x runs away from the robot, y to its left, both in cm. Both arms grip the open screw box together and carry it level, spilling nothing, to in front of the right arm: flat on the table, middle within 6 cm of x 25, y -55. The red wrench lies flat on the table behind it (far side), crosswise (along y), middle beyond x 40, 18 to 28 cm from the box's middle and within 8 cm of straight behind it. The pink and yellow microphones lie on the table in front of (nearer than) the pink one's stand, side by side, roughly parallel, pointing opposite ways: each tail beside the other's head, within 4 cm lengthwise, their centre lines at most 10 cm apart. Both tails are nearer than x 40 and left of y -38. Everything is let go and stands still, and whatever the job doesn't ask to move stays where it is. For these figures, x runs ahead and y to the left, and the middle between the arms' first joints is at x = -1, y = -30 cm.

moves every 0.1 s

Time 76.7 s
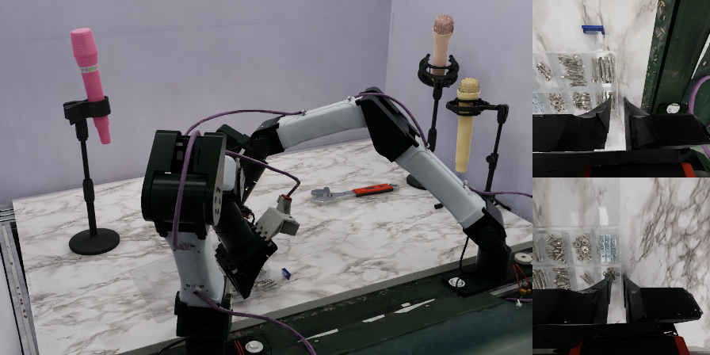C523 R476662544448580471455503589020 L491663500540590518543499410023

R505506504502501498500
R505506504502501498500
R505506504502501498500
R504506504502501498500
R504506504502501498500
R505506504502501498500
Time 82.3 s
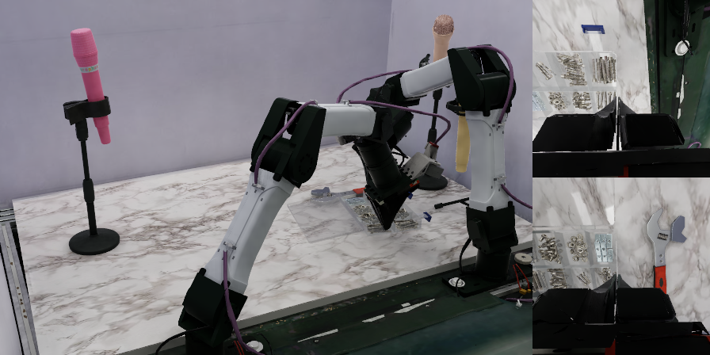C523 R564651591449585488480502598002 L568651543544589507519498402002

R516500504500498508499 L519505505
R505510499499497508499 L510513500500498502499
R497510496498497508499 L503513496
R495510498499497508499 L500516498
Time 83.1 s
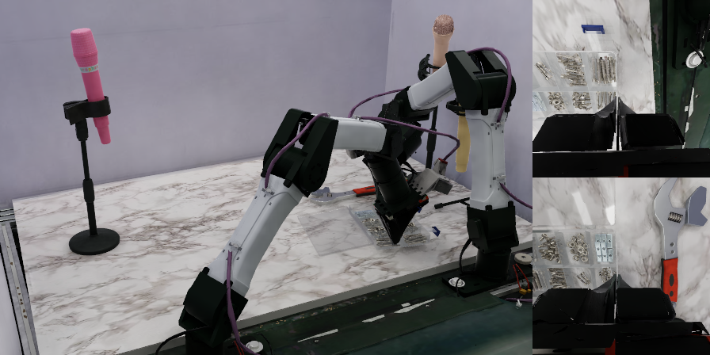C523 R569661592448585488480502598002 L572660544544590506518498402002

R493497499500498507499 L498507499
R493498498499498507499 L498508499
R493498498499498506499 L498508498
R493497498499498506499 L498507498
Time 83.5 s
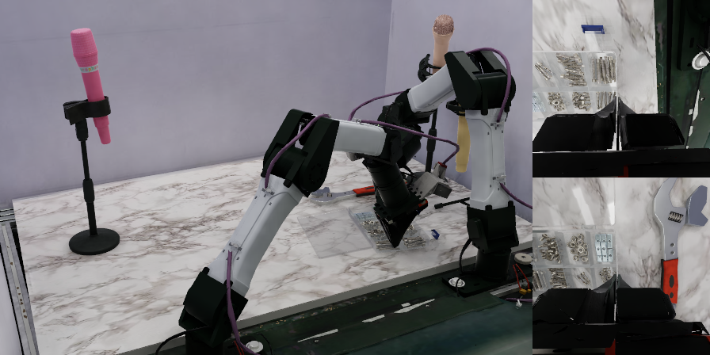C523 R569662593447584489480501598002 L572662544544590507519499402002

R493499497498498506499 L498508497
R494502496498498506499 L498510497
R494502496498498505499 L498510497
R494501496498498505499 L498510497
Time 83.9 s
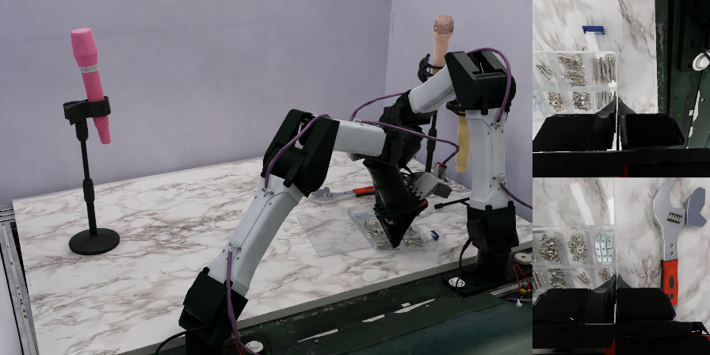C523 R568662593446583489480500598002 L572662544544589508519499402002

R495500496498498504499 L497509496
R496500497498499504499 L497509496
R495500497498499504499 L497509496
R495500496498498503499 L497509496
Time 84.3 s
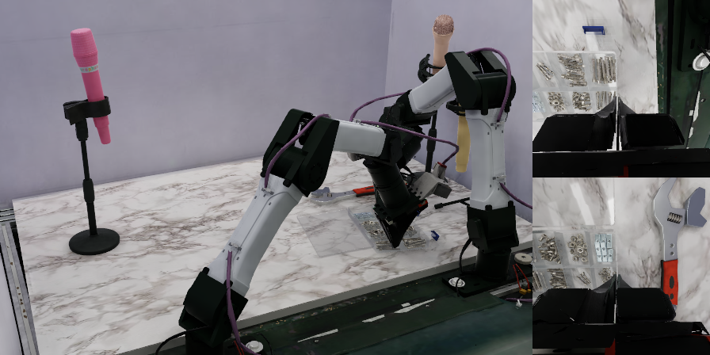C523 R568662593446583489480500598002 L572663544544589508519499402002

R495500496498498503499 L497509496
R495500496498499503499 L497509496
R496500497498499504499 L497509496
R496500497498499504499 L497509497
R496500496498499503499 L497509496
R495500496498498503499 L497509496
R495500496498498503499 L497509496
R496500496498499503499 L497509496
R496500497498499504515 L497509497500499502514
R496500497498499504515 L497509496500499502514
R496500497498499503513 L497509496500499502513
R494498498498499504500 L498505498
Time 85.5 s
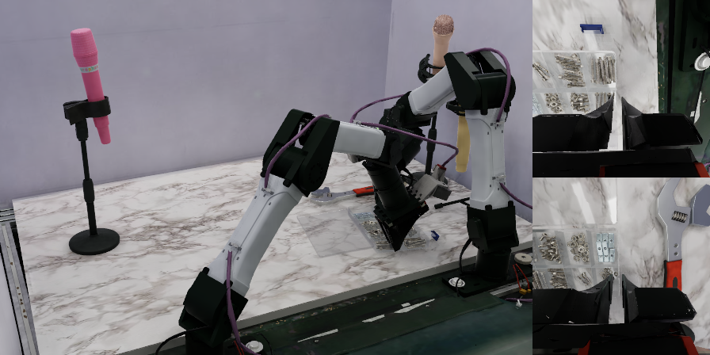C523 R569663592446583488480501598016 L572664544545589508519499402015

R494496499499499504500 L498505497
R494496500499499504500 L497505497
R494496500499499504500 L497505497
R495489501499499504500 L498498498
R497482502499499504500 L499490499
R496471502499499504500 L499479499
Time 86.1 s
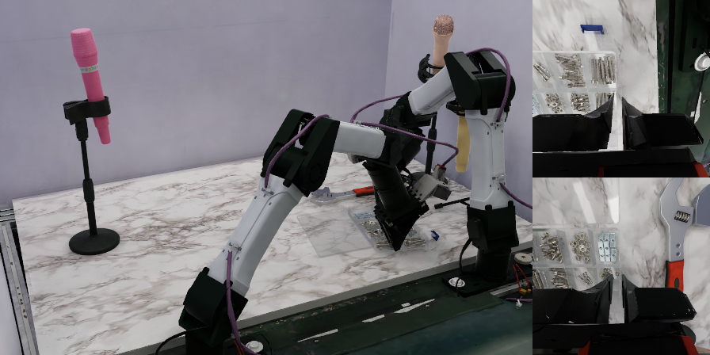C523 R569663591447583486479503598016 L572663544544589508519499402016

R495460503500499504500 L499467499
R499441501502503504500 L487451498503495501500
R504426497504506504500 L475441496505492499500
R512424491506510504508 L460446494507488499506
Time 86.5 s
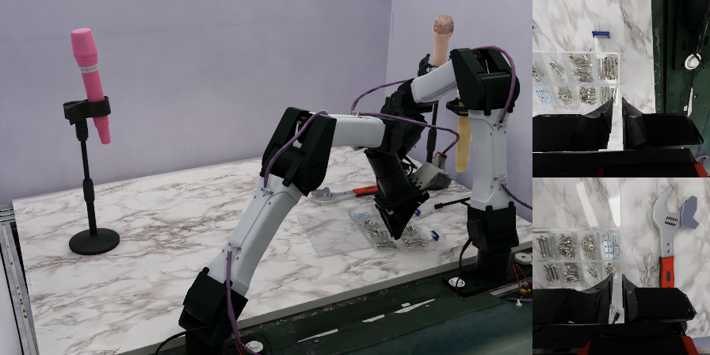C523 R570652591446583487480502598017 L570656545544589509521499402016

R518428487508514503508 L453443495511485496506
R522442484507516501505 L455445499515484493500
R524453481506518500505 L461449504518484491500
R525461479504519500505 L464455507519483490500
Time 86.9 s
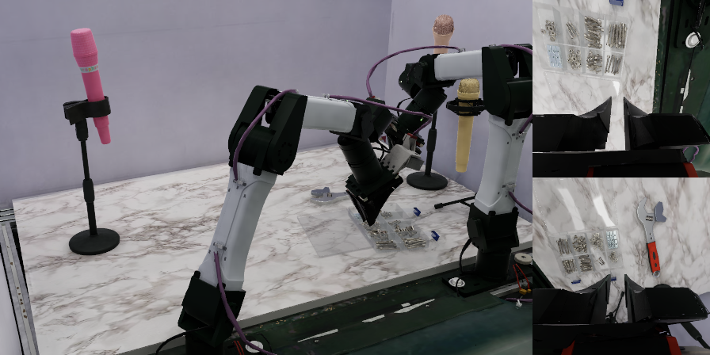C523 R575635588444583502491491599024 L556646542544588519532505405021

R525467479503519500500 L467461508518484491500
R523466482504519501505 L465461508518483491508
R522466483504519501505 L464459509518483490508
R521468483504518501500 L464459508518483490505
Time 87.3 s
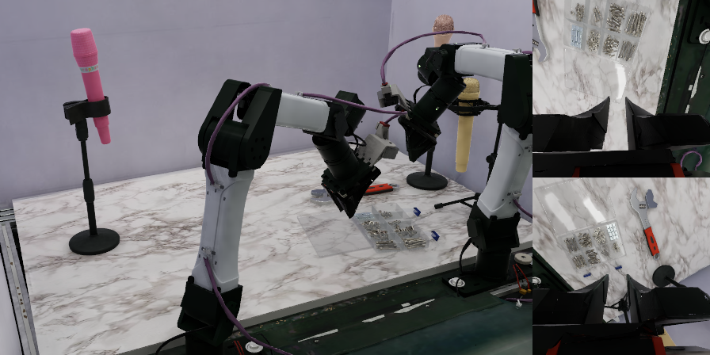C523 R582626582446583516507486599032 L544641542545582535545513411028

R521468484505519502505 L463458507518483490500
R520468484505519503505 L462459507519483490500
R519469486505519503500 L463462506518483491500
R517470487506519504505 L461463505518483491507
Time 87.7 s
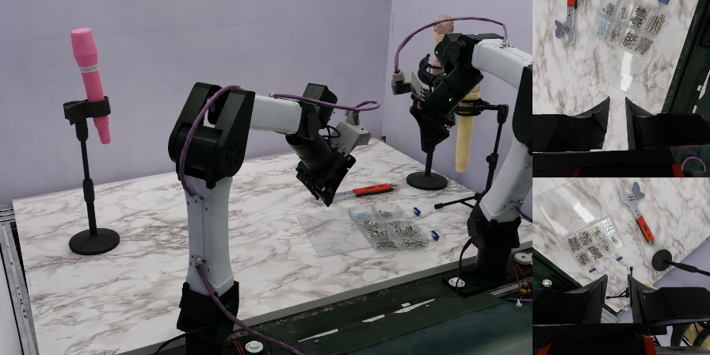C523 R588618578449581529524480595037 L532634542544574551557520421029

R516470490506519504505 L461462506518483491507
R515469492507518504500 L462464505517483491506
R515468494508518505505 L460464505517483491505
R515465496510519506505 L460464504517483491500
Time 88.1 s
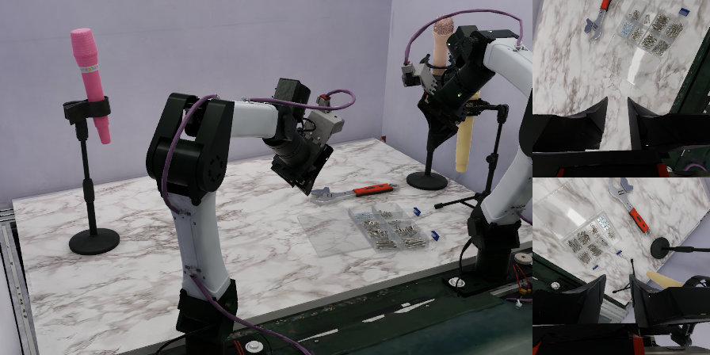C523 R593612573454579541540477589044 L518626543540563566570525434038

R514464497511518506500 L460466503517484491500
R513462499512518507505 L460466502517484491500
R512462500512518507505 L459465502517483491500
R512464502512518507500 L461466502517484492500
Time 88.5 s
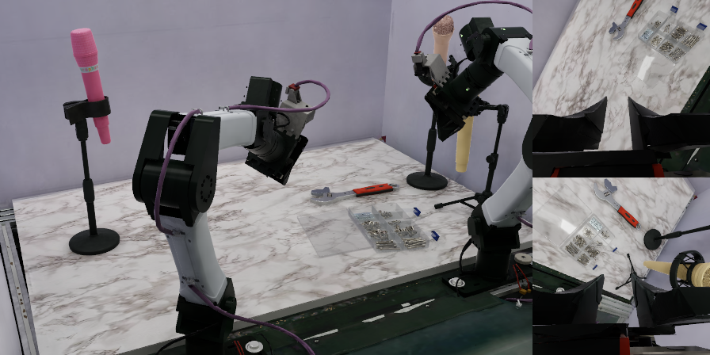C523 R597607571459574553555474580051 L505620543533552578581527448039

R511464503513518508505 L460466502517484492508
R511463505514518509505 L458467501517484492508
R511462508515518509500 L460468501516484492505
R510462511516518509505 L460468500517484491500
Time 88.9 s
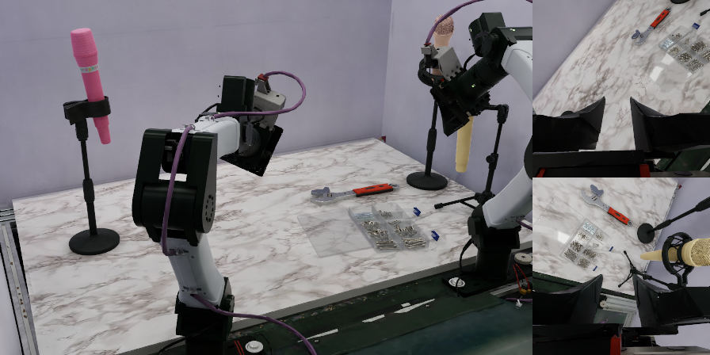C523 R601603569464569563567472569056 L492613543523541588589528464047

R510461513517518509500 L461467500517485491500
R510462514517517509500 L462469499517486491500
R510463515518517510500 L462467499517486491507
R511464515519517511500 L463466499518487491507
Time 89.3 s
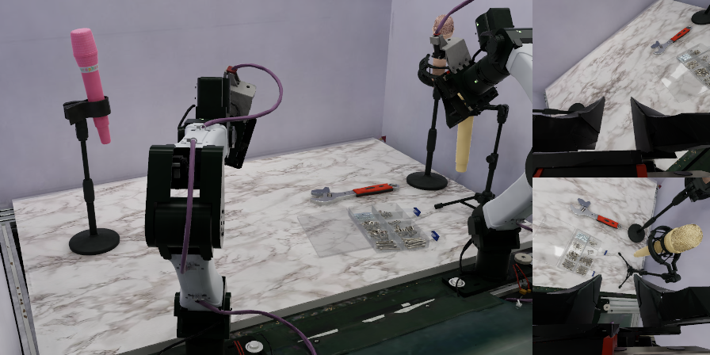C523 R603598570471561573578471555060 L478608543510530595595526482051

R510466516519516510500 L465467499517488492506
R510470517518516511508 L465466498518488492505
R510472518517516511508 L465466498518488492500
R510472518517516511506 L466467497518489492500
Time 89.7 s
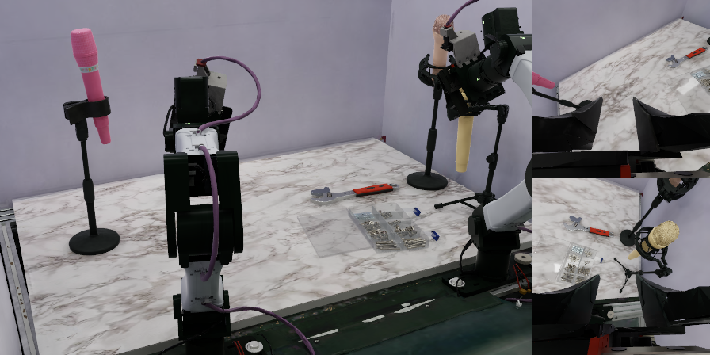C523 R606595573477552582587473542067 L464602543497519598598521499057

R511471519518516511505 L465466497518488492500
R512470520519516512505 L465466497518488492500
R512471520519515512500 L467466497518489493500
R513470521520515512505 L465466497519489493507
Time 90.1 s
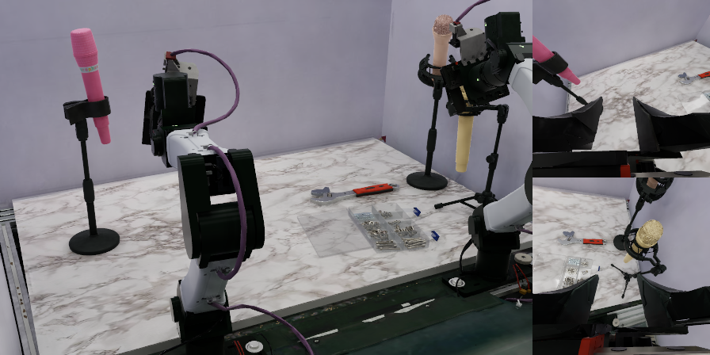C523 R609594576485544589593477527073 L452595543484508598598514515058

R513468521521514512500 L464467498518488493507
R513468520521513512500 L465470499517489493506
R514467520521513512500 L464470499517488493505
R513467520522513512500 L464467498518488494500
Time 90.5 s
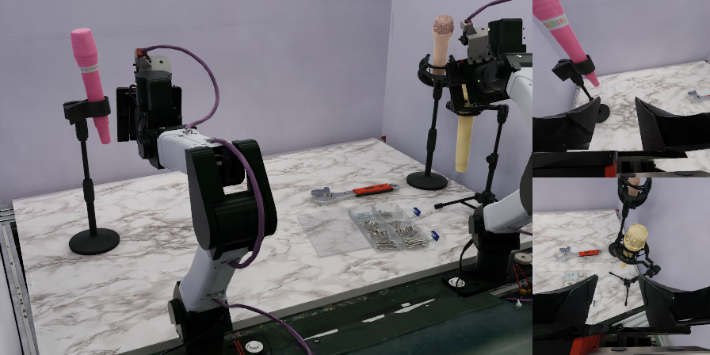C523 R612593581492534594598484514076 L439591542471500596596506529067

R512467519521512511500 L466464497518488495500
R510468515519509509500 L476465497516491497500
R510466513518509508508 L480463497516492497500
R510467512518508507508 L482461497516492498500
